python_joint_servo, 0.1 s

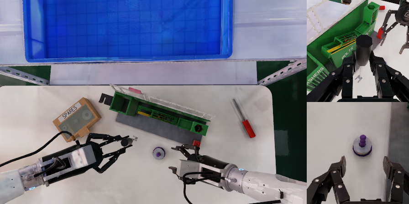R joints 72 -59 -90 60 -54 -38 -1, 344 16 78, 5 69 -72, 100 -9 -1, 61. L joints -57 33 45 -59 51 64 5, 406 158 218, 33 -76 -56, -91 -41 1, 22. Camera 470 4 870, 10 11 -99, 5 -99 -11
right.servo_j([1.249, -1.025, -1.569, 1.045, -0.938, -0.657, -0.016])
right.gripper.move(0.061)
left.servo_j([-0.988, 0.572, 0.793, -1.038, 0.889, 1.126, 0.084])
left.gripper.move(0.022)

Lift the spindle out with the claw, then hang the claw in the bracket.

right.servo_j([1.256, -1.072, -1.597, 1.044, -0.963, -0.613, 0.020])
right.gripper.move(0.062)
left.servo_j([-0.912, 0.537, 0.758, -1.049, 0.847, 1.034, 0.068])
left.gripper.move(0.000)
